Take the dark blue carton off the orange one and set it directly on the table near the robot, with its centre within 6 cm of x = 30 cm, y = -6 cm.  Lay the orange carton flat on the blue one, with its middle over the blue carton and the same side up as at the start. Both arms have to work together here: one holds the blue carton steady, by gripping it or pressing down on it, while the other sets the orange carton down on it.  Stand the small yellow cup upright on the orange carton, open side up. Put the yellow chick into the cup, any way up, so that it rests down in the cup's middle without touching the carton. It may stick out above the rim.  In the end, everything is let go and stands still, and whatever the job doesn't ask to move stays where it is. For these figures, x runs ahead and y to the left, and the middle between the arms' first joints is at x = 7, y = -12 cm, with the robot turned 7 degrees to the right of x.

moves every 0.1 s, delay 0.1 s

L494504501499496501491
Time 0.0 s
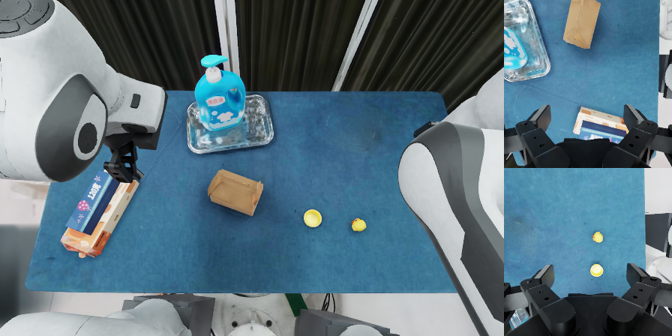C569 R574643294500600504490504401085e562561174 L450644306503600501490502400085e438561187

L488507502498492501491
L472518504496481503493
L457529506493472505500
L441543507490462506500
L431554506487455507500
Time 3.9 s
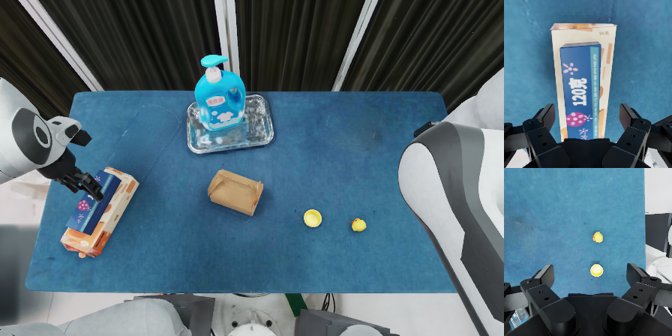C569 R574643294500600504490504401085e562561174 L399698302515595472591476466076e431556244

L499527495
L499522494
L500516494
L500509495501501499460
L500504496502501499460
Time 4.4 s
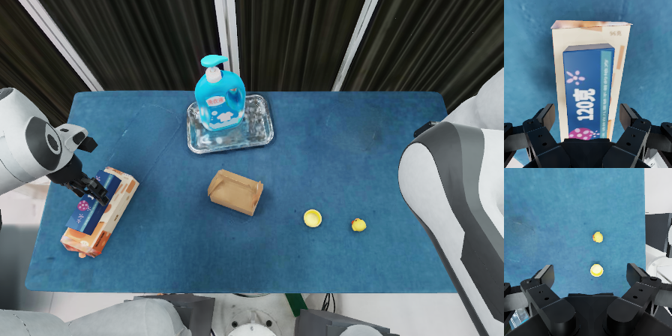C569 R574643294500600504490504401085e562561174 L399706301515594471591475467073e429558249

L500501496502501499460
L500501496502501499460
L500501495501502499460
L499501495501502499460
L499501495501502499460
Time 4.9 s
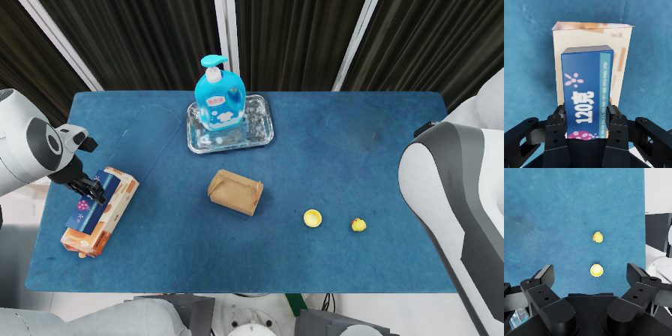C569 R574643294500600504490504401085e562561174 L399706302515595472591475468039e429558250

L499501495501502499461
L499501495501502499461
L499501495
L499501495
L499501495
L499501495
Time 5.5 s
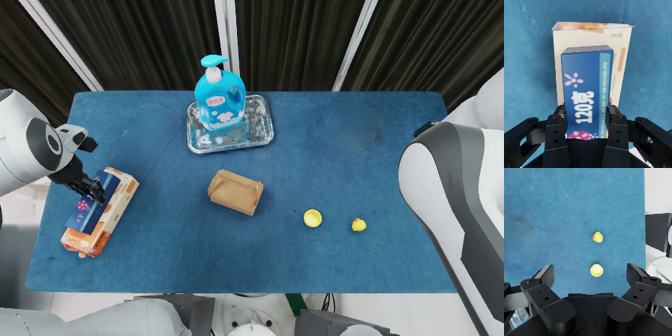C569 R574643294500600504490504401085e562561174 L399706302516595472591475467039e429558250

L500496494
L501491494
L509482490501506500490
L518474487500510501490
L537468479500520501490
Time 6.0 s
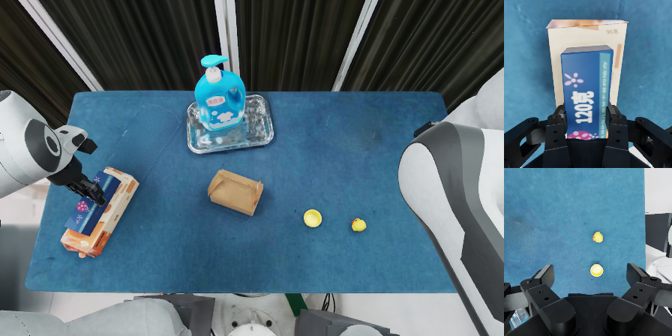C569 R574643294500600504490504401085e562561174 L399705300516595472589474463039e430557247

L554464474500529502490
L572466470500538502490
L582470467500544502490
L587476470500547502490
L587481474500549503490
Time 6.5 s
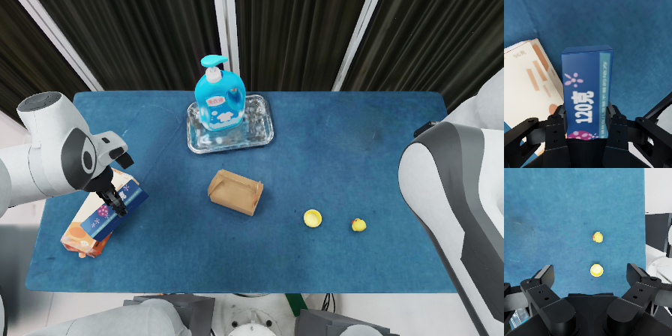C569 R574643294500600504490504401085e562561174 L425698292503595469563474426039e439553232

L585487479500548503490
L583491483500547503490
L582497481500545503490
L582501479500542502490
L578507470501539501490
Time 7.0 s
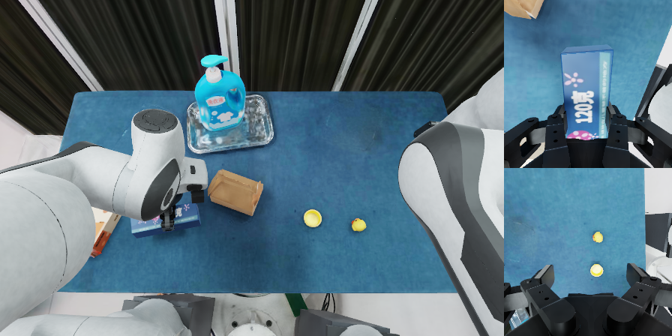C569 R574643294500600504490504401085e562561174 L457698285482595473509475404039e446553222

L575511463501536500490
L565517455500529500490
L557522450500523500490
L543527455500514500490
L533531462500507501490
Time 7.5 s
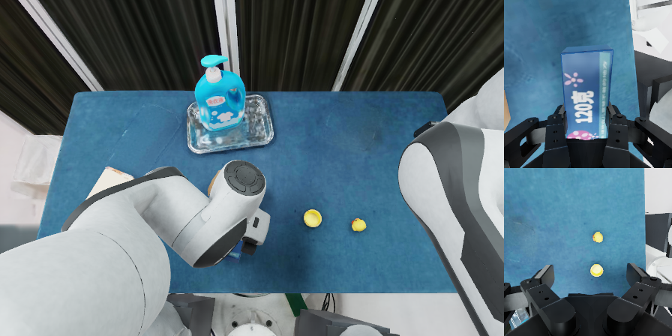C569 R574643294500600504490504401085e562561174 L480704269474595484470476408039e450553222

L521531475
L514531485
L509526494
L507521498500497501490
L506514501500497501490
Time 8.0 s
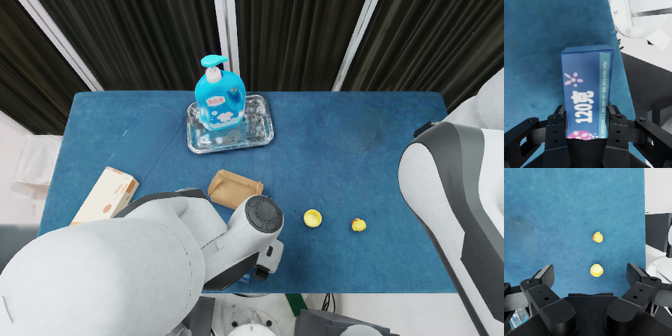C569 R574643294500600504490504401085e562561174 L484714262473595484466475409039e456554231

L507509503501497501490
L507504505501497501533
L507503505501497501533
L507502505501497501533
L506502505501497501526
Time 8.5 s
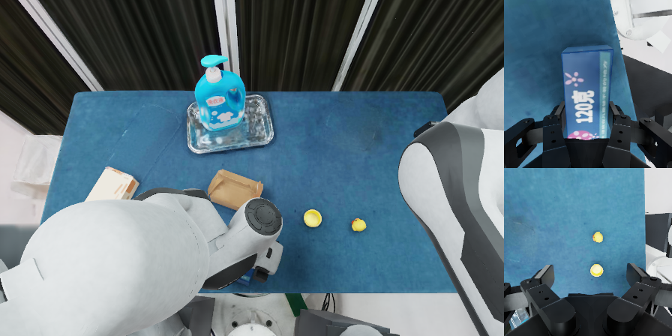C569 R574643294500600504490504401085e562561174 L484716261474595483467475409054e457555236

L506502505501498501518
L506501505501498501509
L506501505
L506501505501498501500
L506501505501498501500
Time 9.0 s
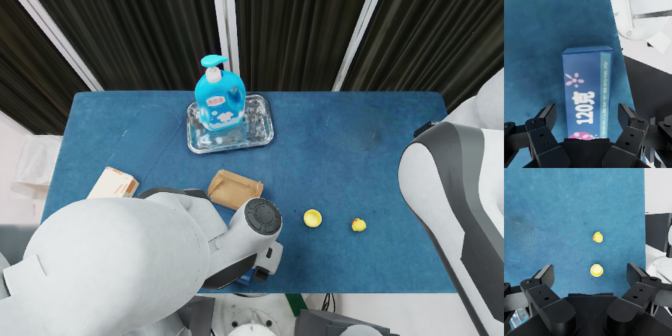C569 R574643294500600504490504401085e562561174 L485716261474595483467475409072e457555236

L506501505501498501500
L506501505501498502500
L505501505501498502500
L505501504501497501500
L503501503
L503500503
L503500503
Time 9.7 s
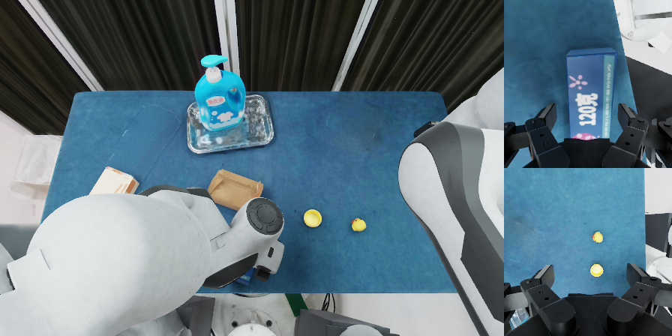C569 R574643294500600504490504401085e562561174 L485716262474595484467475409072e457555237

L503500503
L503500503
L503500503
L503500503
L503500502
L502500501
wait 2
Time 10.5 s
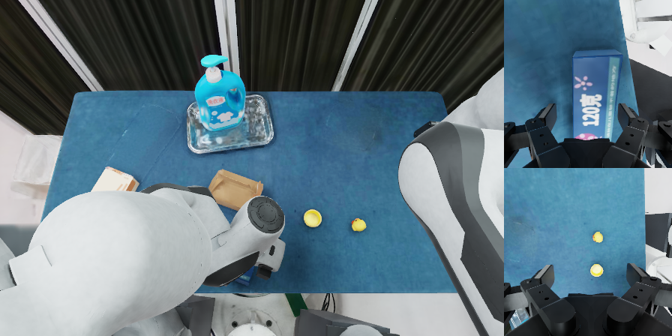C569 R574643294500600504490504401085e562561174 L486716263474595484469476408072e457555237

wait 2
L501495501
L503490501
L505477504
L507464506
L503453517500502500500
L498446526502503498500
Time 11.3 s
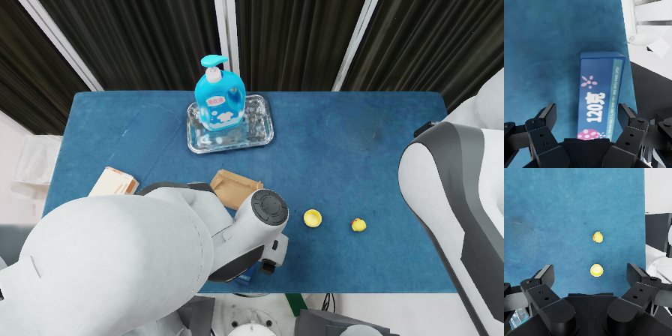C569 R574643294500600504490504401085e562561174 L488713265474595482472475407072e456555234

R493504500499501500489 L481450540502503495500
R487508500499501501489 L467456549502503493500
R469518499497503502492 L449465553501502492500
R452529498495505503500 L437473553501502492500
R434541495494507504500 L427479546501503492500
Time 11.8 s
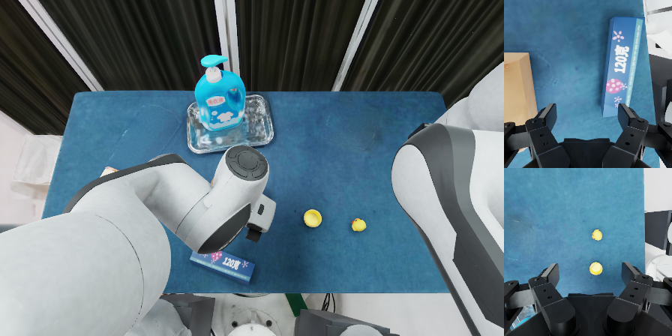C569 R570645294499600503490503401074e562561175 L480699283480597486470480407072e448553222

R424549494493508504500 L422483538501503492500
R420553488493509505500 L418486526502504492500
R421554484493509505500 L417488518503504492500
R424554477493509505500 L416492507504504491500
R426555473493509505500 L416496498505504490500
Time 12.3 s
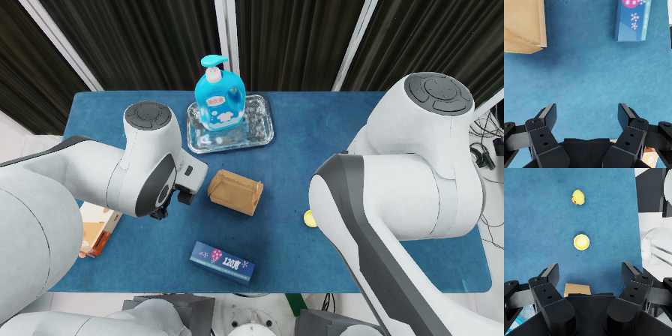C569 R542660289494600495482494402074e563558181 L448694297489598486469483407072e443553220

R429556467494509505500 L417501493505504489500
R432558463494509505500 L418504491506504488500
R437560458494509505500 L421508497506505488500
R441562455493509505500 L423513505506505489500
R448563455494508504500 L429520516504505490500
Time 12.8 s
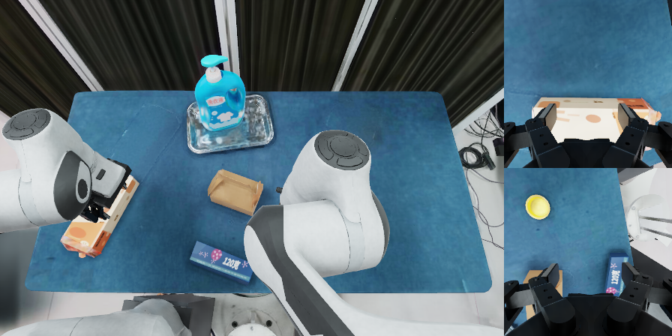C569 R514682274486598488473485405074e562555192 L411695295503600491467493406072e436553222

R453565456494508504500 L433525526503504491500
R464561463495507503500 L447530528502504493500
R472557470495506502500 L459534526501504496500
R483545481496504501500 L479531520500505498500
R489534490497502500500 L493526515500505499500
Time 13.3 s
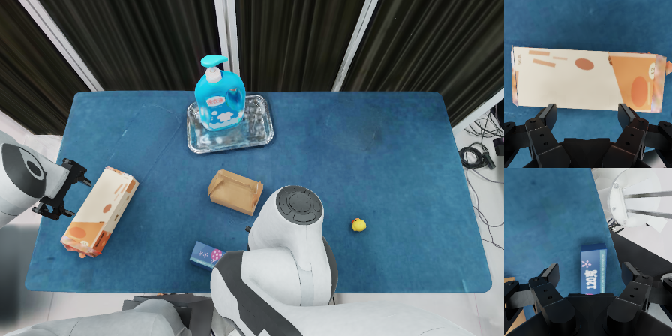C569 R502699261481597485467479408074e557553206 L391702300512599495467499406072e430555238

R493522497 L502516512501504499500
R493512500 L506507511502503499500
R493507501 L507501510503503499500
R494505501 L507498510503503498500
R494504501 L508498509503503498500
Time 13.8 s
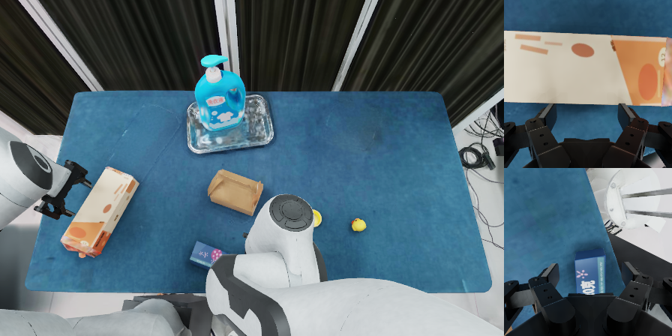C569 R501705259482597483466478409074e553554215 L388708301511599492465496406072e429557248

R495504501 L508498509503502498500
R495504500 L508499508503502498500
R495505500 L509499508503502498500
R496505500 L508499508503503498500
R496505500 L508499508503503498500
R496505500 L508499508503503498500
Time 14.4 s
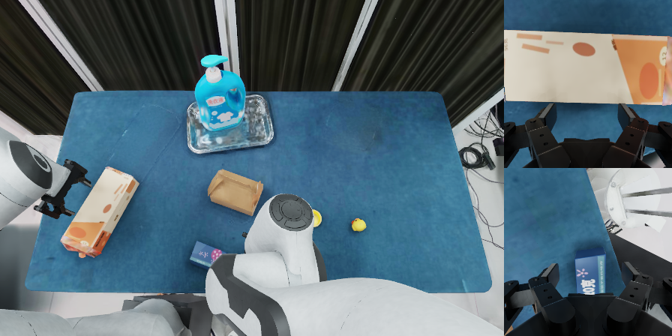C569 R501705259482597483466478409074e553554215 L388708301512599492465497406072e429557248

R496505500 L508499508503502498500
R496505500 L508499508502502499500
R496504500 L508499507502502499500
R496503500 L508499507502502499500
R497502500 L508499507502502499500
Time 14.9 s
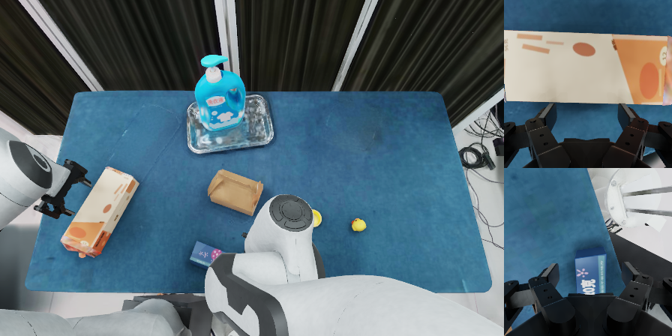C569 R500706259481597483466477409074e553554216 L388708301512599493465497406072e429557248

R498501500 L508499507502502499500
L508499507502502499500
L508499507502502499500
L506499506502502499500
L503499504
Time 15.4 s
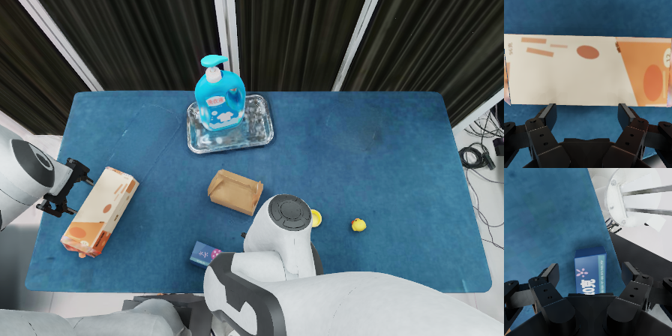C569 R500706259481597483466477409074e552554217 L390708302512599493464498407072e430557248

hold
hold
hold
hold
R498506499 L500505497
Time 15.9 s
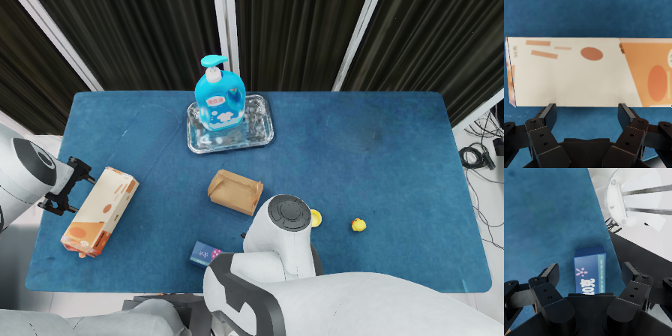C569 R499706259481597483466477409074e552554217 L390707303512599494463499407072e430558249

R495513497 L501511496
R492522495500501500500 L500517495
R490530493 L499521495
R491528494 L494519497
R493524496 L488514500
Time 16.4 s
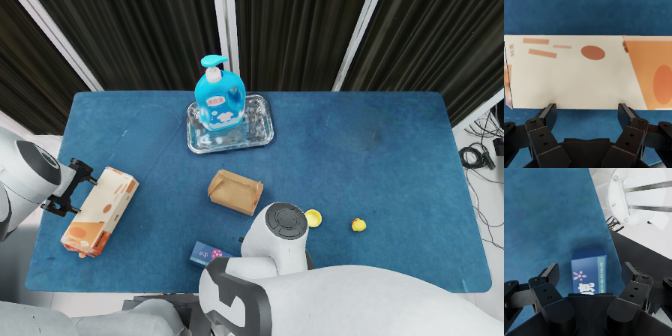C569 R498711258481597485466479409074e549555222 L390710303513599495463500407072e430559252

R495516499 L484514501
R496508501 L482516502
R497503502 L482521502
R498500502 L484524501
R499499502500500501460 L488525499
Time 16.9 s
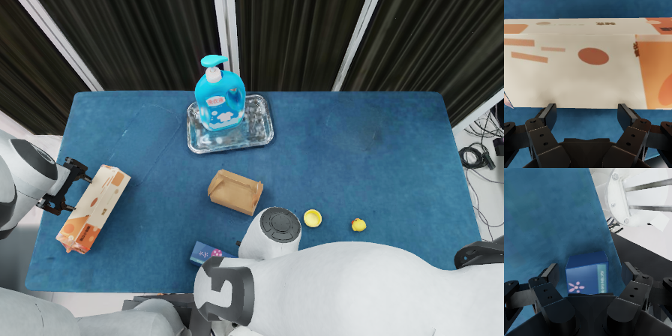C569 R497716257481597483466477409074e545558230 L384713306512599497463502407072e428561257

R499499502500500501460 L493525497497500499500
R499500502500500501460 L497520496
R499500502500500500460 L498513497
R499500502500500500460 L499507498
R499500502500500500460 L499503500
